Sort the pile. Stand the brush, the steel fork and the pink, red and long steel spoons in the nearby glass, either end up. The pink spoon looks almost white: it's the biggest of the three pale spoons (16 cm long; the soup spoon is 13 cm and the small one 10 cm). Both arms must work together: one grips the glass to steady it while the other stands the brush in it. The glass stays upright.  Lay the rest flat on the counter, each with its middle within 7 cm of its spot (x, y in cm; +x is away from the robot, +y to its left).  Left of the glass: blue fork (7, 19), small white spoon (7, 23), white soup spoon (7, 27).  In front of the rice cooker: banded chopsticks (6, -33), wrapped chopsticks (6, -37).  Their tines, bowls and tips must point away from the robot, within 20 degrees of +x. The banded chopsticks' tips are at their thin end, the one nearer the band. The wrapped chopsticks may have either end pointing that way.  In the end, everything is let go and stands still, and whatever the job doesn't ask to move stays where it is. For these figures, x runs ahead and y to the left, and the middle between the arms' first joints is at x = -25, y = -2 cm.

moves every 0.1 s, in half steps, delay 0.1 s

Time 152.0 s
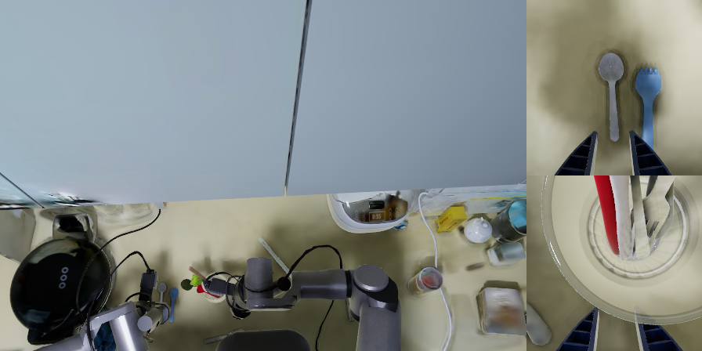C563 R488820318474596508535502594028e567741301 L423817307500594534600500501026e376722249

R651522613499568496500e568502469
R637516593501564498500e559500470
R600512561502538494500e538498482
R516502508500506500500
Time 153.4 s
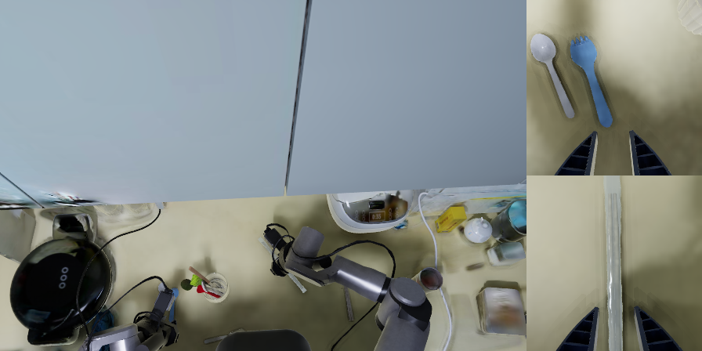C563 R519824342484597520577500564028e583742295 L435817295514592536594498467026e374719245

L548508472501534496500
L552510484504534495500
L555510488504536495500
L552512491504536495500
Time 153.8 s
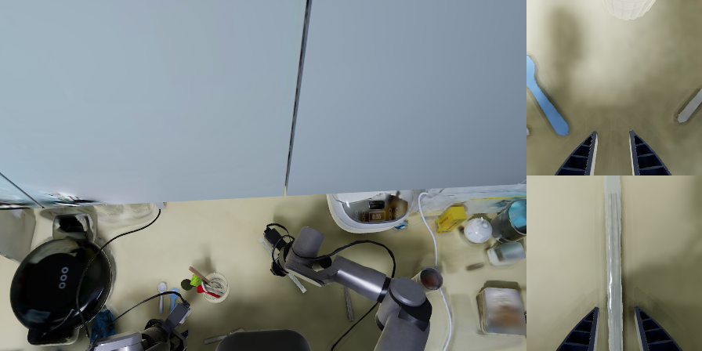C563 R519824342484597520577500564028e583742295 L443818290524591533584497446026e375721245

L553512493504534495500
L553512493503534497500
L553510493503536497500
L553510493504536495500
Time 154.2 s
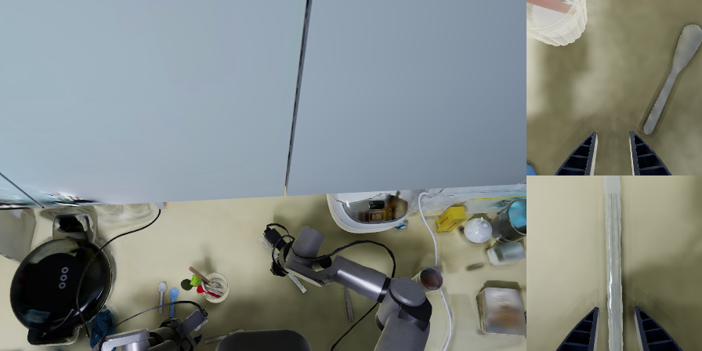C563 R519824342484597520577500564028e583742295 L455821288536590527564497423026e377727249

L553512493504534495500
L549512494503532497500
L542508496503526497500
L533506497503522497500
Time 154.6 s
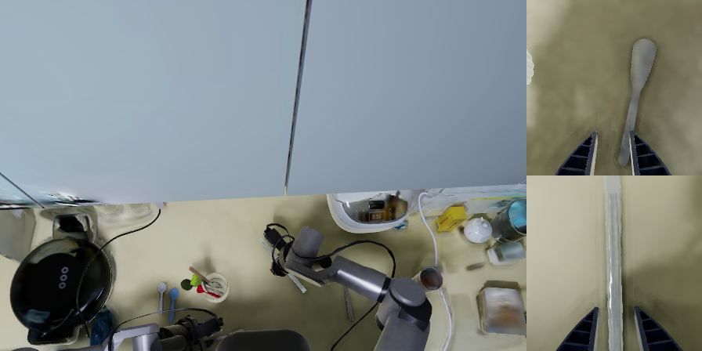C563 R519824342484597520577500564028e583742295 L465823287543588519543498410026e379732254

L520504498501512498500
L515504499501510498500
L518504498503512499500
L518504498501510498500
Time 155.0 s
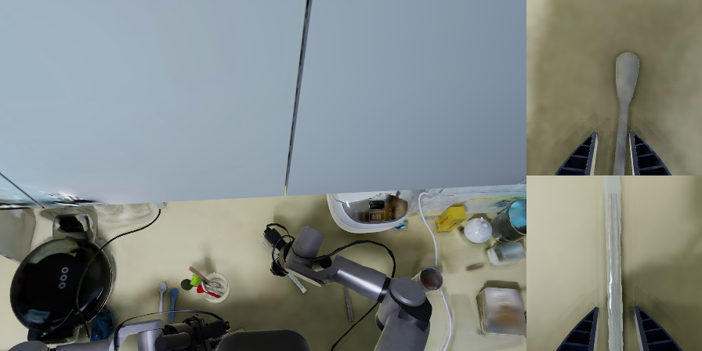C563 R519824342484597520577500564028e583742295 L470824286546587516534499406026e381733258

L516504497500510500500
L513504498500510500500
L514502496501510498500e505512504
L513502498503508499500e506512502
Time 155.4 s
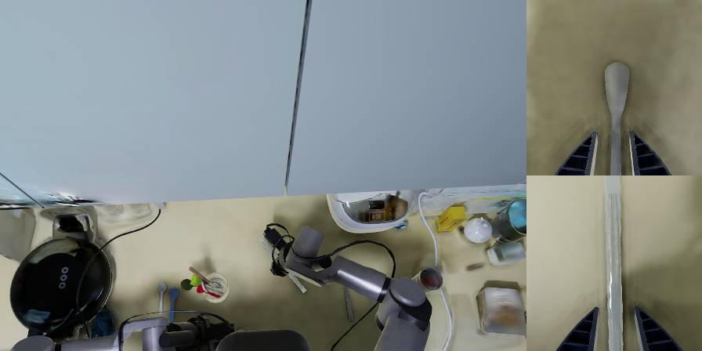C563 R519824342484597520577500564028e583742295 L472824286548587512526499404026e382735260

L511502500
L504502499
hold
hold
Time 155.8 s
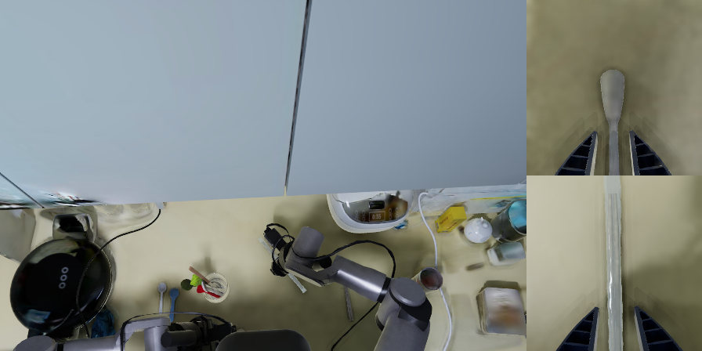C563 R519824342484597520577500564028e583742295 L474825285549587512524500403026e383736260

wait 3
L500506500
L500510500
L502512501
L503512499
L501514498500502500500
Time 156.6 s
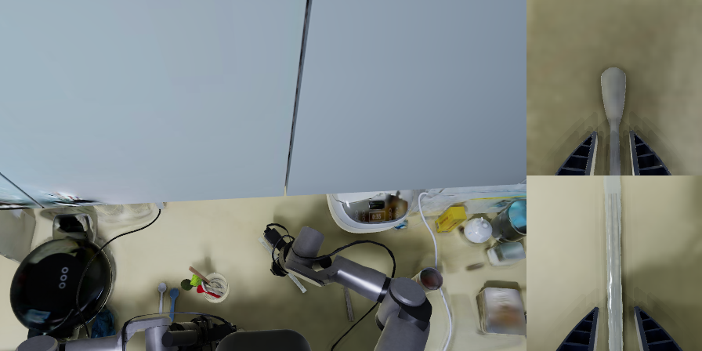C563 R519824342484597520577500564029e583742295 L474827286548587512524500403026e384737260

L501514498
L503512499
L503504499
L500500500
